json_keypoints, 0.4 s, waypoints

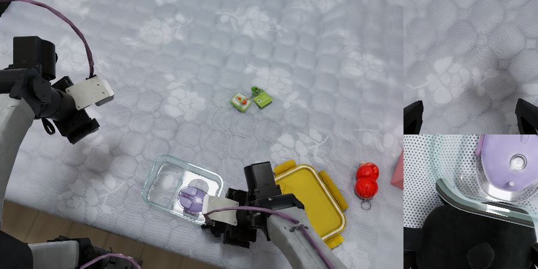R 190 -55 24, -9 43 -90, 99 14 -3, 73. L 304 320 178, 31 -1 -95, -62 -76 -20, 78. Camera 81 -24 806, 37 11 -92, 28 -96 0
{"right": {"points": [200.2, -105.9, 132.0, 143.6, -61.2, 25.4, 236.0, -48.0, 22.7]}, "left": {"points": [266.6, 321.2, 292.2, 273.4, 282.9, 168.5, 334.0, 357.7, 187.7]}}

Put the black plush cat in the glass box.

{"right": {"points": [200.5, -113.0, 225.5, 149.6, -67.1, 117.5, 238.1, -57.5, 116.5]}, "left": {"points": [266.8, 321.2, 292.2, 273.1, 282.6, 168.4, 334.3, 358.0, 187.6]}}
